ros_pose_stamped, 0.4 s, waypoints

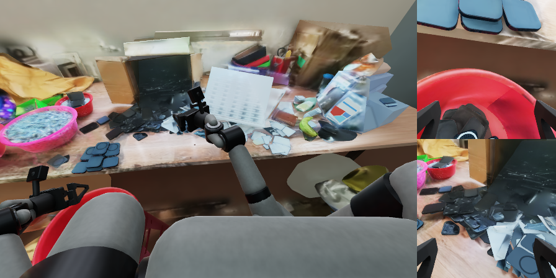R 558 158 213, 68 71 -17, 72 -69 -4, 84. L 317 532 49, 73 -7 -67, 13 -96 25, 82. Base. Camera 64 61 572, 70 0 -72, 0 -100 0
right_pose: {position: {x: 0.5584, y: 0.1583, z: 0.2132}, orientation: {x: -0.709, y: -0.287, z: -0.587, w: 0.266}}
right_gripper: {position: 0.0842}
left_pose: {position: {x: 0.3172, y: 0.5316, z: 0.0493}, orientation: {x: 0.908, y: 0.112, z: 0.394, w: 0.088}}
left_gripper: {position: 0.0819}
base: {forward: 0.0000, left: 0.0000, turn_left: 0.000}

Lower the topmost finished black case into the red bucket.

right_pose: {position: {x: 0.5584, y: 0.1584, z: 0.2134}, orientation: {x: -0.709, y: -0.287, z: -0.587, w: 0.266}}
right_gripper: {position: 0.0851}
left_pose: {position: {x: 0.4074, y: 0.5352, z: 0.0785}, orientation: {x: 0.920, y: 0.110, z: 0.377, w: 0.018}}
left_gripper: {position: 0.0821}
